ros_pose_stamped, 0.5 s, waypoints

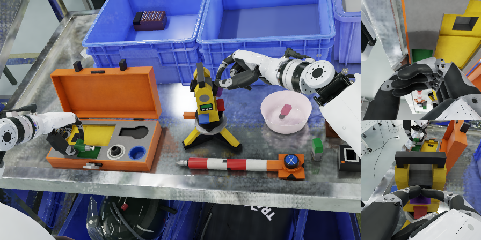R 600 -84 177, -13 90 -41, 99 14 0, 0, tips 14 112 188, 11 144 195, -3 112 149, -21 118 147, -39 122 154. L 533 260 65, -6 -55 -83, 100 -6 -3, 31, tips 74 108 181, 67 164 186, 66 116 142, 83 113 134, 100 129 128. Camera 3 -176 721, 66 21 -72, 10 -98 -19
right_pose: {position: {x: 0.6000, y: -0.0845, z: 0.1766}, orientation: {x: -0.551, y: -0.635, z: -0.355, w: 0.408}}
right_gripper: {position: 0.0000}
right_thumb: {thumb_x: 0.0136, thumb_y: 0.1116, thumb_z: 0.1884}
right_index: {index_x: 0.0113, index_y: 0.1442, index_z: 0.1955}
right_middle: {middle_x: -0.0032, middle_y: 0.1125, middle_z: 0.1486}
right_ring: {ring_x: -0.0208, ring_y: 0.1176, ring_z: 0.1468}
right_little: {little_x: -0.0395, little_y: 0.1223, little_z: 0.1536}
left_pose: {position: {x: 0.5326, y: 0.2595, z: 0.0648}, orientation: {x: 0.696, y: 0.658, z: -0.219, w: 0.186}}
left_gripper: {position: 0.0310}
left_thumb: {thumb_x: 0.0741, thumb_y: 0.1077, thumb_z: 0.1807}
left_index: {index_x: 0.0667, index_y: 0.1644, index_z: 0.1862}
left_middle: {middle_x: 0.0657, middle_y: 0.1163, middle_z: 0.1424}
left_ring: {ring_x: 0.0829, ring_y: 0.1132, ring_z: 0.1339}
left_little: {little_x: 0.0996, little_y: 0.1292, little_z: 0.1275}

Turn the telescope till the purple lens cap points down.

right_pose: {position: {x: 0.6002, y: -0.0841, z: 0.1461}, orientation: {x: -0.553, y: -0.633, z: -0.355, w: 0.408}}
right_thumb: {thumb_x: 0.0136, thumb_y: 0.1112, thumb_z: 0.1885}
right_index: {index_x: 0.0113, index_y: 0.1445, index_z: 0.1956}
left_pose: {position: {x: 0.5326, y: 0.2596, z: 0.0649}, orientation: {x: 0.695, y: 0.658, z: -0.219, w: 0.187}}
left_gripper: {position: 0.0000}
left_thumb: {thumb_x: 0.0740, thumb_y: 0.1073, thumb_z: 0.1808}
